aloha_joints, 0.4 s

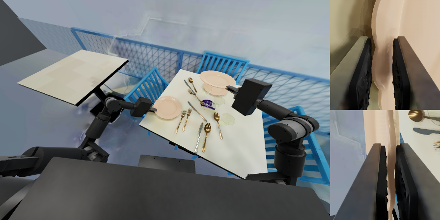R joints 119 -80 72 117 16 -68 -78, 595 -321 241, 88 35 -31, -32 -4 -95, 4. L joints -101 -93 115 -103 -33 74 -53, 542 129 21, 32 -70 -64, 26 -58 77, 11. Torso joints 503. Base. Head 6 54. Camera 152 8 609, 56 6 -82, 10 -99 0
[-1.769, -1.615, 2.002, -1.803, -0.582, 1.291, -0.924, 0.12, 2.074, -1.395, 1.256, 2.045, 0.271, -1.190, -1.360, 0.05, 0.503, 0.000, 0.000, 0.000, 0.100, 0.950]

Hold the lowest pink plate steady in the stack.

[-1.769, -1.615, 2.002, -1.803, -0.582, 1.291, -0.924, 0.00, 2.192, -1.340, 0.869, 1.984, 0.087, -1.099, -0.993, 0.00, 0.503, 0.000, 0.000, 0.000, 0.100, 0.947]
